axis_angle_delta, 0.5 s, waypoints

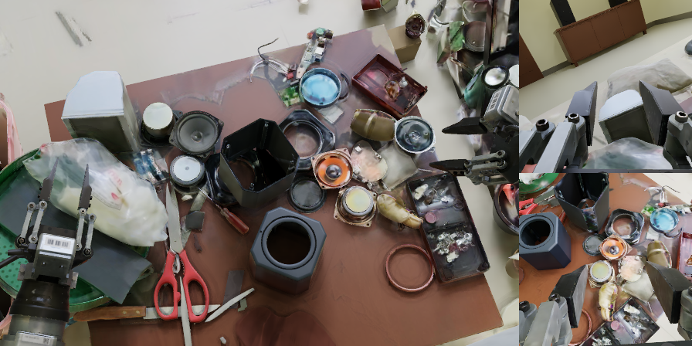R 344 -278 248, 46 49 -74, 72 -69 0, 51. L 480 179 241, 90 -44 4, -40 -85 -34, 36. Camera 111 57 1025, 34 -12 -93, -34 -94 0

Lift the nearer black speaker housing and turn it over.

right position: 2.9 4.9 1.3; rotation: -0.31 0.30 0.90 35.0; gripper: 5.0
left position: -6.2 -3.2 0.5; rotation: 0.46 -0.67 -0.58 33.3; gripper: 3.4
